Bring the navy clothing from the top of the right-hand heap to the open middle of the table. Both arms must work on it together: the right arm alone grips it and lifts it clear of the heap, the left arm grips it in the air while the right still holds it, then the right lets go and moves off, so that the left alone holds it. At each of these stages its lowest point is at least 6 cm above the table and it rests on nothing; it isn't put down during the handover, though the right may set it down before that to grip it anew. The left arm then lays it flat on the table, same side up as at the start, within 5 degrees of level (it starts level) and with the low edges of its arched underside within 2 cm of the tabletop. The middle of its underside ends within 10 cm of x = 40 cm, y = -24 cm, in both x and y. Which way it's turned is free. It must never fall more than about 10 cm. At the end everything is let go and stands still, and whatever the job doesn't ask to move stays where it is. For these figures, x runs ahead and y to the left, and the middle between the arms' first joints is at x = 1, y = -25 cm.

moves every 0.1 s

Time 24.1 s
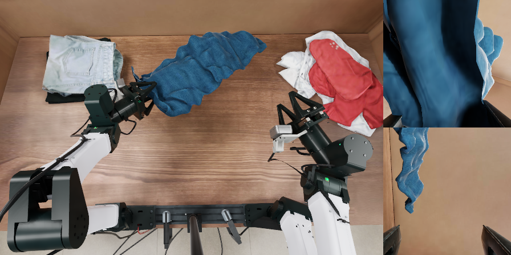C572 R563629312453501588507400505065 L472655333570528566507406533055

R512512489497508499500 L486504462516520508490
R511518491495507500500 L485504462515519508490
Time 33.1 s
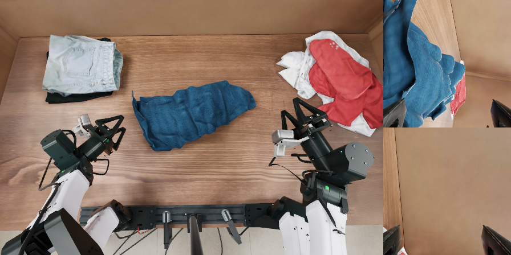C572 R566632310459505591507401508065 L446663307558528576519404521073

L500492502503502500500
L500492502503502500500
L500493502503501500500
L500493502503501500500
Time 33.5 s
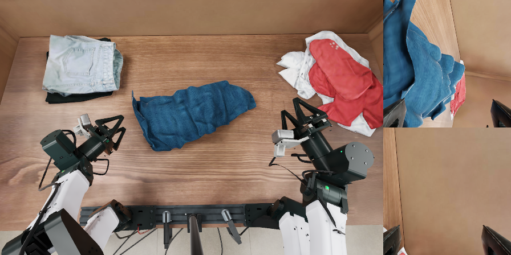C572 R566632310459505591507401508065 L446662307558528576519404521073

L500493502
L500493502
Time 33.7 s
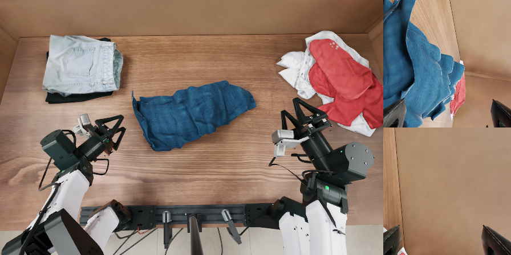C572 R566632310459505591507401508065 L446662307558528576519404521073

L500493502503502500500
L500493502503502500500
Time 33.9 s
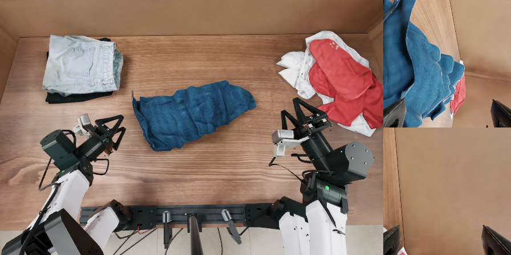C572 R566632310459505591507401508065 L446662307558528576519404521073

L500493502503502500500
L500493502
